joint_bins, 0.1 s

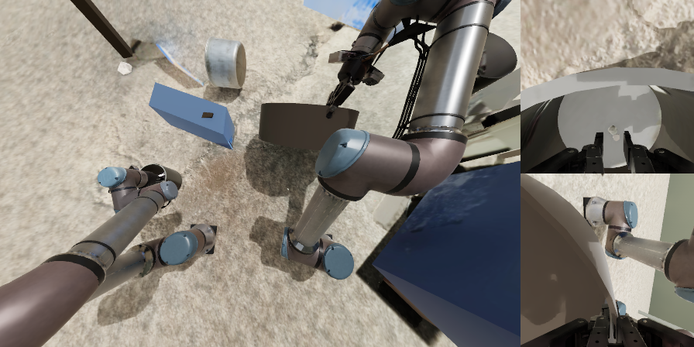R joints 77 -53 40 -16 -78 -98, 489 -221 396, -78 41 -47, -52 -2 85, 6. L joints 110 -93 146 -155 -88 -9, 293 559 45, 18 10 -98, -50 86 0, 26. Camera 152 -31 837, 25 5 -97, 6 -100 -4

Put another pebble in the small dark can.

128 128 128 128 128 128 0 128 117 123 144 128 128 77
